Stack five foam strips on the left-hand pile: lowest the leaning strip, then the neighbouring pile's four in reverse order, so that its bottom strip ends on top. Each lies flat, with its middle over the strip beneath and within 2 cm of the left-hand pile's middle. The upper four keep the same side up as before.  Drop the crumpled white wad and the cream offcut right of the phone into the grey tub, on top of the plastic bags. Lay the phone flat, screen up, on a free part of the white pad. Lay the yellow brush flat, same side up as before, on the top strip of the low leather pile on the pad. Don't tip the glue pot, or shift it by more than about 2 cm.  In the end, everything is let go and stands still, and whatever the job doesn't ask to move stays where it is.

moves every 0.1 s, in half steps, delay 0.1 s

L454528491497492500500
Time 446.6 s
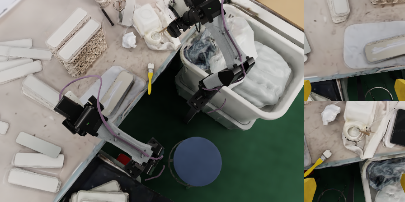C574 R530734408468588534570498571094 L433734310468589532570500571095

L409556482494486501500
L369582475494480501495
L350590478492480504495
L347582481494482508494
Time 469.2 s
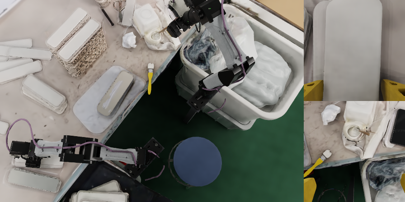C574 R530734408468588534570498571094 L357809272457589487504516599062

L511506498500500497492
L512506497499500494492
L512506497499500494495
L512506497499500494495
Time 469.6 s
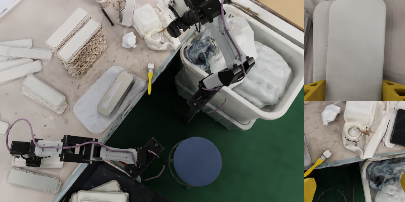C574 R530734408468588534570498571094 L357809272456589487504516599058

L512472497499502502506
L512438497500502507500
L509412492500504510500
L501386486501506516500
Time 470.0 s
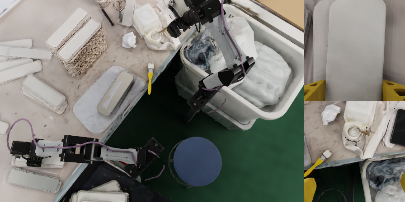C574 R530734408468588534570498571094 L359808272457590487504516599058

L487388468503510520500
L481402451507514518500
L478432429508516513500
L475450416510520510500
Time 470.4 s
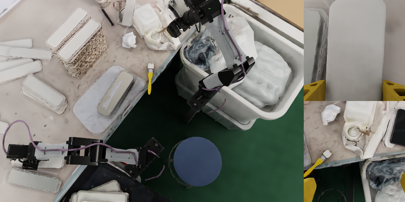C574 R530734408468588534570498571094 L359798267453588490505515599058

L476456442507520510500
L474464448508524509500
L475478449511526506500
L477486460509524504500
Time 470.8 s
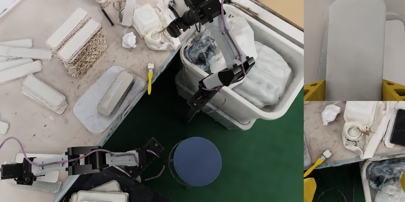C574 R530734408468588534570498571094 L356793254450587495509511599058

L483508462508520499500
L489522467508518493500
L489520484505516494500
L492522497505514494500
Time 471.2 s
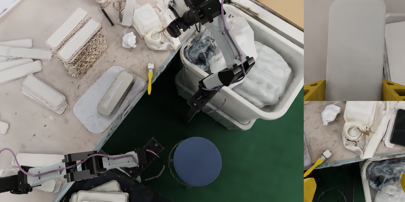C574 R530734408468588534570498571094 L354794246452588500515508599057

L496522505502510494500
L494522505501508496500
L492520504501506496500
L493518500
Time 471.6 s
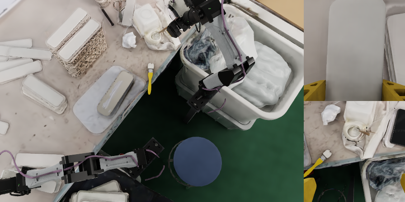C574 R530734408468588534570498571094 L354798246456590502518507598057

L491514498
L491512498
L491516498
L491518498
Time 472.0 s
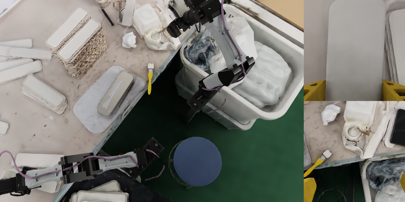C574 R530734408468588534570498571094 L355800246458591502518506598057

L491516498
L491514498
L491512498
L491510498
